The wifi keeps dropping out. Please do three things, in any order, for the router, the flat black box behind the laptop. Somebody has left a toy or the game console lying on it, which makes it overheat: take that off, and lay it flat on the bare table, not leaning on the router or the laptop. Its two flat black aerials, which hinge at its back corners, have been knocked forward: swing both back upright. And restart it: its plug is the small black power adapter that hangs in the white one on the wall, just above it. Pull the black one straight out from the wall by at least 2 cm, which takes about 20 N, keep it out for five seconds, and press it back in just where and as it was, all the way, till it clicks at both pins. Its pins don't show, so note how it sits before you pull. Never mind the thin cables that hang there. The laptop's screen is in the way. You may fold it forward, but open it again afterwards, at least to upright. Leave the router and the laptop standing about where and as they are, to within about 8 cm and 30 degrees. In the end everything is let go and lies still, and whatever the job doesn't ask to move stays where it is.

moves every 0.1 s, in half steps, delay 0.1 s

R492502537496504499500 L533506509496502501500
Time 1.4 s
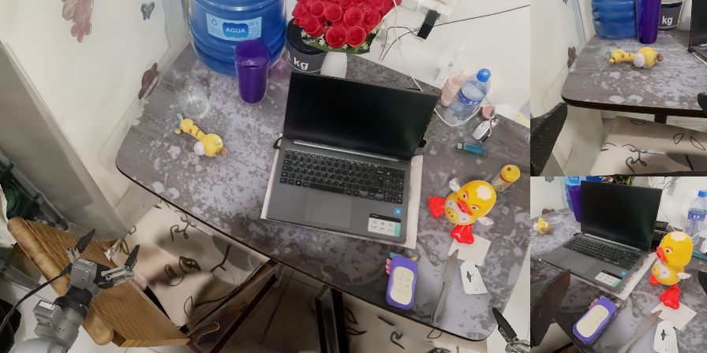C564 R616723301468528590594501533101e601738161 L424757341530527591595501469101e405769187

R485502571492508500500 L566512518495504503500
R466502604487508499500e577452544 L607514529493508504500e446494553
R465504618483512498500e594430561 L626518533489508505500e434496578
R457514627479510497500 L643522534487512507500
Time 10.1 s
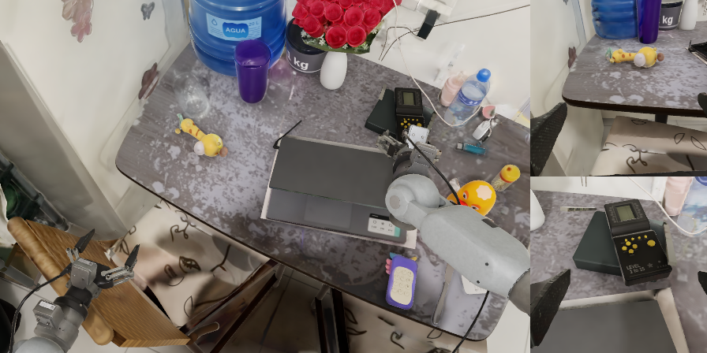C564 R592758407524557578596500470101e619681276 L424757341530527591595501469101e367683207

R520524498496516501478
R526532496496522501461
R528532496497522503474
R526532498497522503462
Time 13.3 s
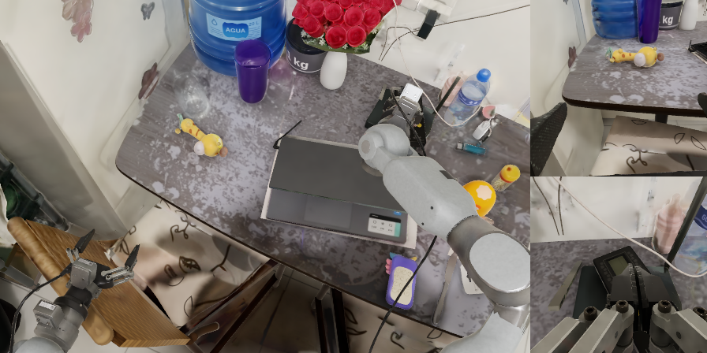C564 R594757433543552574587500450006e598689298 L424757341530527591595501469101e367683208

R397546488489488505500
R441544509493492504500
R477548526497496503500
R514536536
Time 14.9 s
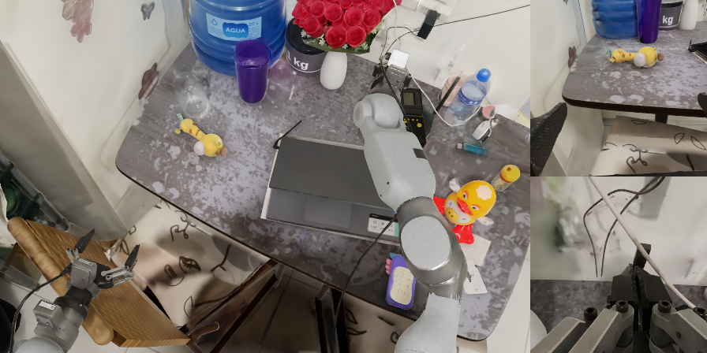C564 R593753463537543582591500459006e575705310 L424757341530527591595501469101e367683208

R513498505
R508502500
R502504500
hold
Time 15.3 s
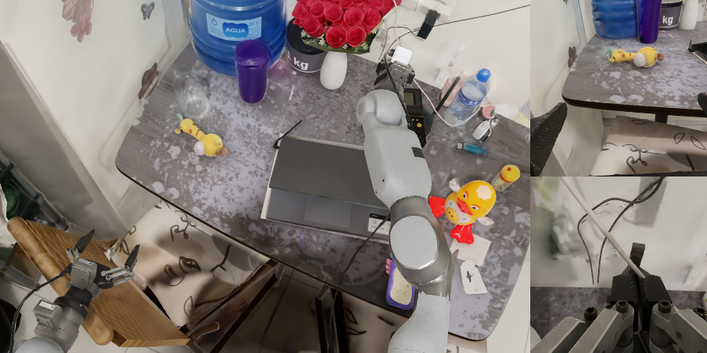C564 R595753464538542582591500458006e573706311 L424757341530527591595501469101e367683208

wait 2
R493488479
R487474460502500500500
R484446456514498497518
R480436457523496493518
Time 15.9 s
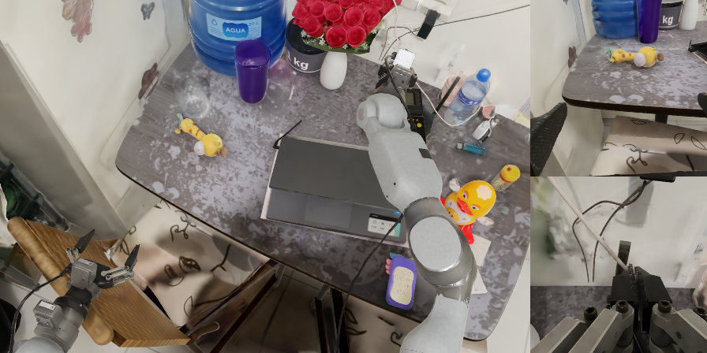C564 R595749459540539583590500456008e581701308 L424757341530527591595501469101e367683208

R493442467529494492533
R503448477531494491523
R513452483529496492533
R513454485527498494522
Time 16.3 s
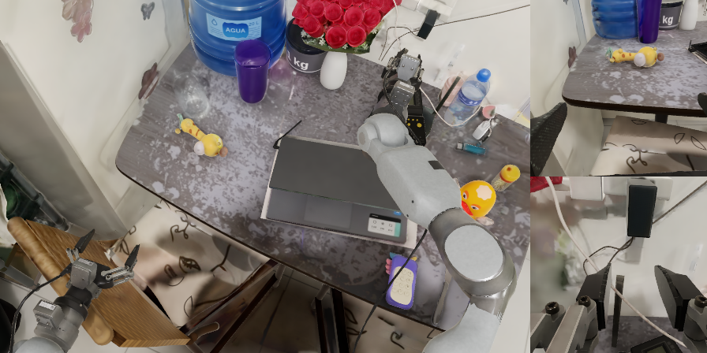C564 R595736454539518590591504459043e592696303 L424757341530527591595501469101e367683208

R510472490518500496514
R505496495
hold
hold
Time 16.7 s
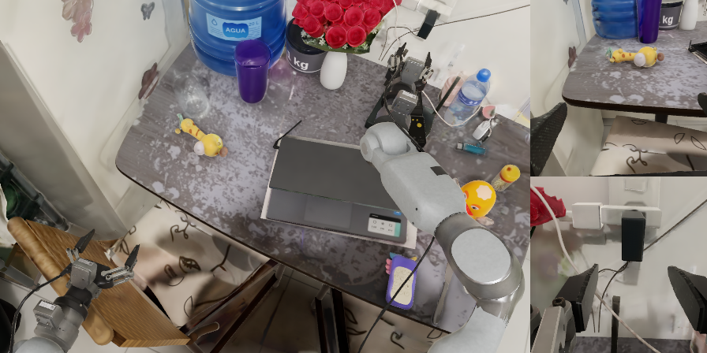C564 R596731453539508592592506460060e594696302 L424757341530527591595501469101e367683208

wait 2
R513496524500500500495
R523494548500500500495
R534488560502500500491
R538486561504502499494
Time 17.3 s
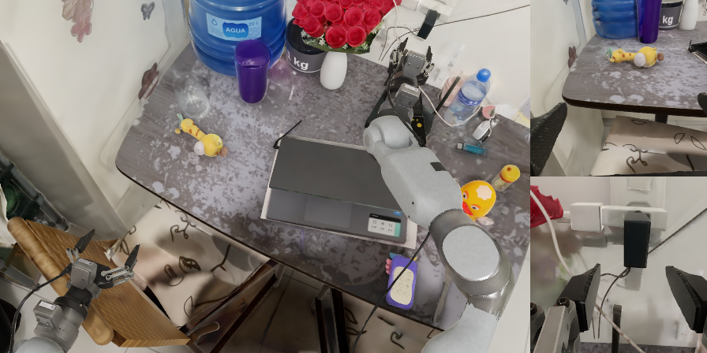C564 R598731459538508592592505462056e591699304 L424757341530527591595501469101e367683208

R536490543504504499492
R527494529502502500494
R521496522500502500490
R517496523500502502493
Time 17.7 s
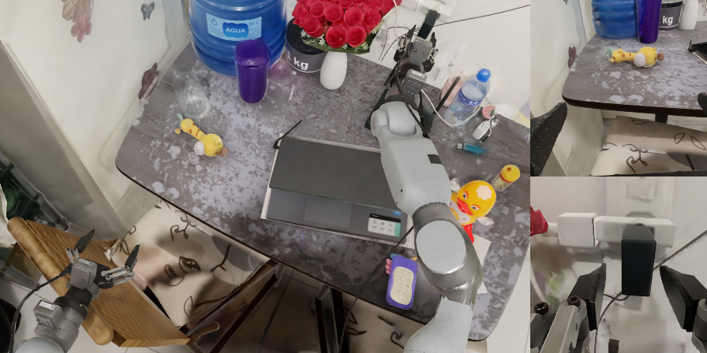C564 R603730467538507592592505461046e582705308 L424757341530527591595501469101e367683208

R509496514500500502460
R511498504502502500460
R506498501502502500469
R500498500500500500476
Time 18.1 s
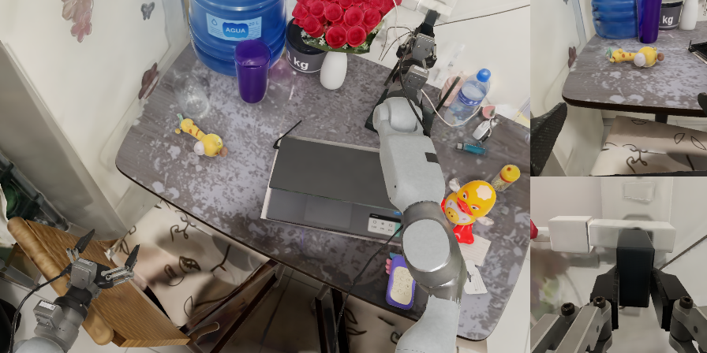C564 R604730469539507592592506461026e578708310 L424757341530527591595501469101e367683208

R500498498500500500476
R500496498500500500476
Re496504501
Re494506501
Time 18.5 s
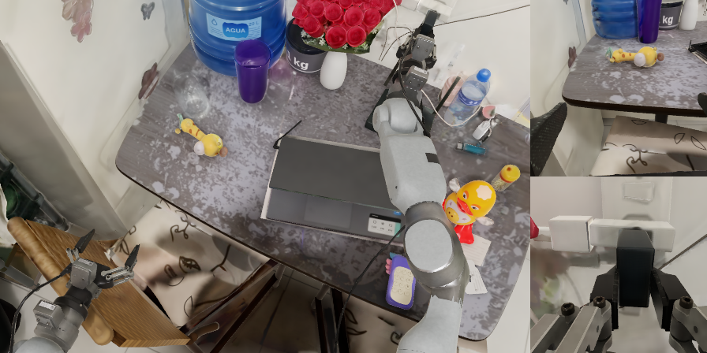C564 R604730469539507592592506461026e579708309 L424757341530527591595501469101e367683208

Re492506502
Re492504502
Re492504502
R495498489
R490500475
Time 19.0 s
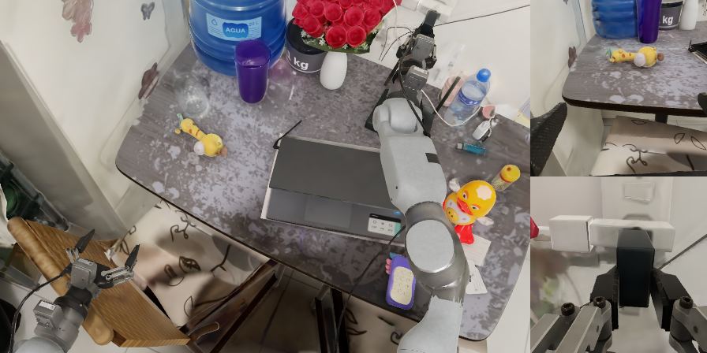C564 R604730468539507592592506461026e580708309 L424757341530527591595501469101e367683208

R484500467
R478500466
R479500480
R488500494
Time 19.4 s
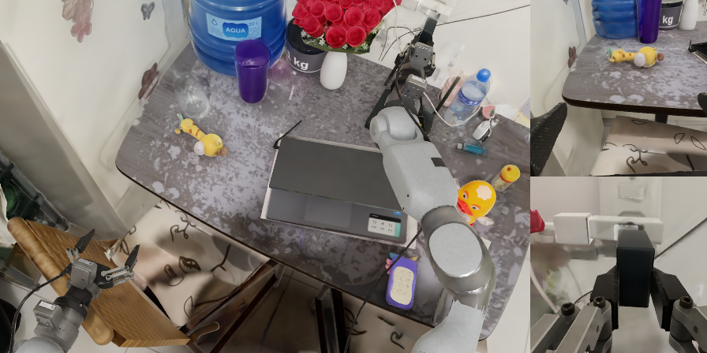C564 R602730462539507592592506461026e588703306 L424757341530527591595501469101e367683208

hold
R502496500
R502496500
R502496502
R502496502
hold
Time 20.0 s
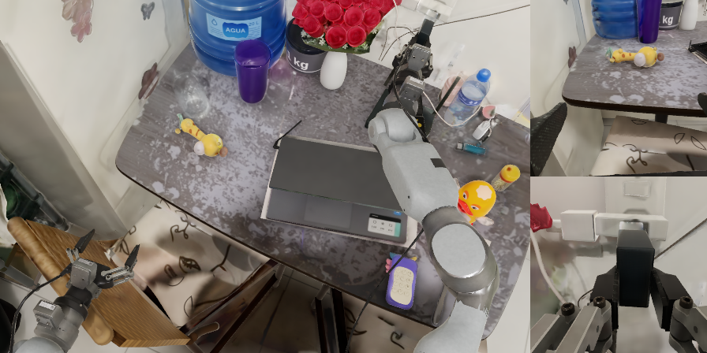C564 R601730462539507592592506461026e588702306 L424757341530527591595501469101e367683208

hold
hold
hold
hold
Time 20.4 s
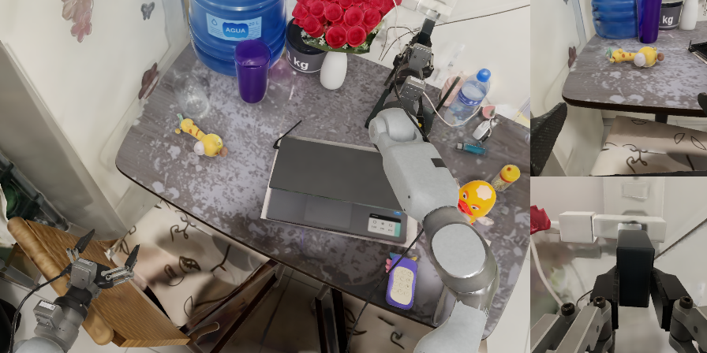C564 R602730462539507592592506461026e588702306 L424757341530527591595501469101e367683208

hold
hold
hold
hold
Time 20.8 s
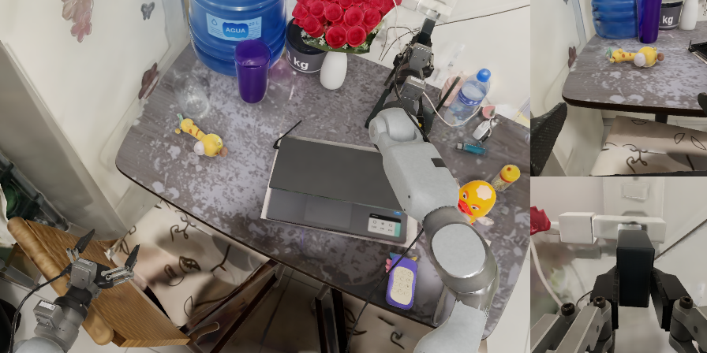C564 R602730462539507592592506461026e588702306 L424757341530527591595501469101e367683208

hold
hold
hold
hold
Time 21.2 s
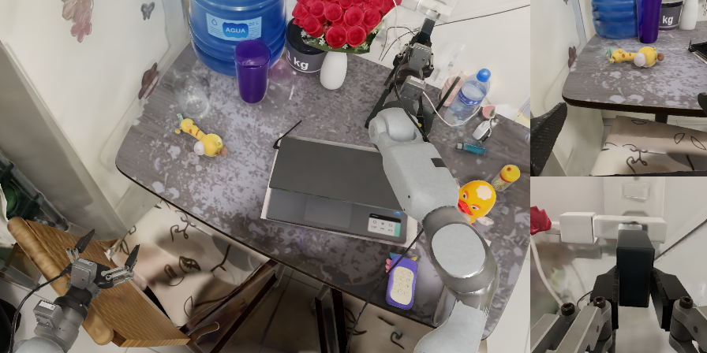C564 R601730462539507592592506461026e588702306 L424757341530527591595501469101e367683208

hold
hold
hold
hold
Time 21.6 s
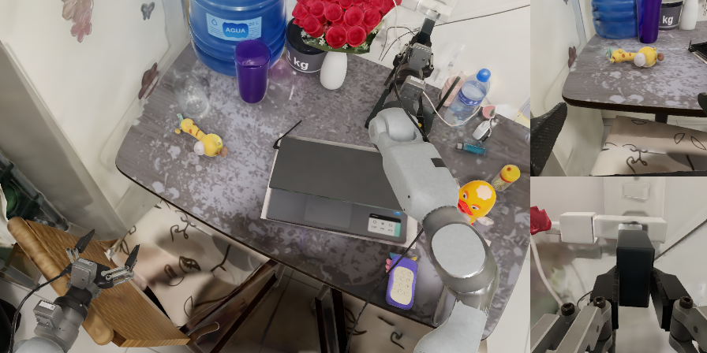C564 R601730462539507592592506461026e588702306 L424757341530527591595501469101e367683208

hold
hold
hold
hold
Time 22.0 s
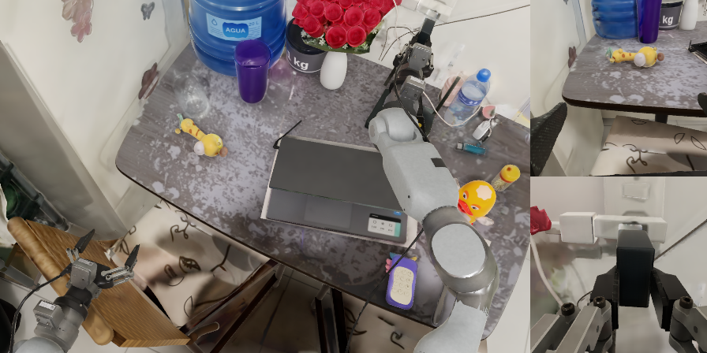C564 R601730462539507592592506461026e588702306 L424757341530527591595501469101e367683208

hold
hold
hold
hold
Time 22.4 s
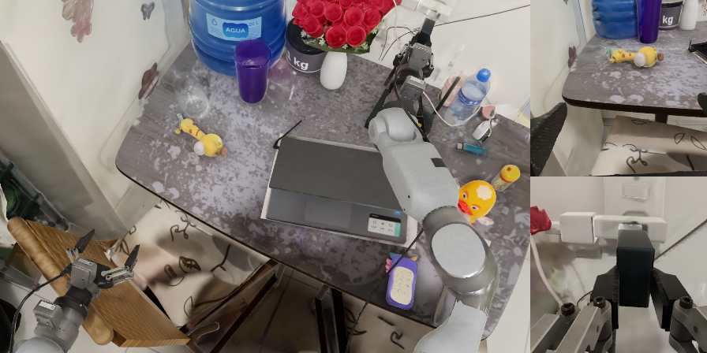C564 R601730462539507592592506461026e588702306 L424757341530527591595501469101e367683208

hold
hold
hold
hold
